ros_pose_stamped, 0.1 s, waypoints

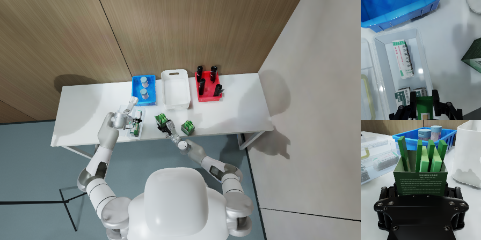R 573 91 52, 82 51 -25, 53 -85 0, 66. L 582 260 117, 40 -16 -90, -32 -95 3, 23. Camera 64 -21 1286, 39 -1 -92, -5 -100 -1
right_pose: {position: {x: 0.5728, y: 0.0906, z: 0.0521}, orientation: {x: -0.761, y: -0.219, z: -0.587, w: 0.169}}
right_gripper: {position: 0.0656}
left_pose: {position: {x: 0.5824, y: 0.2599, z: 0.1174}, orientation: {x: 0.963, y: -0.155, z: 0.216, w: 0.051}}
left_gripper: {position: 0.0235}

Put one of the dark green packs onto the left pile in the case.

right_pose: {position: {x: 0.5721, y: 0.0902, z: 0.0521}, orientation: {x: -0.758, y: -0.215, z: -0.592, w: 0.168}}
right_gripper: {position: 0.0620}
left_pose: {position: {x: 0.5883, y: 0.2719, z: 0.1008}, orientation: {x: 0.983, y: -0.112, z: 0.144, w: 0.020}}
left_gripper: {position: 0.0212}
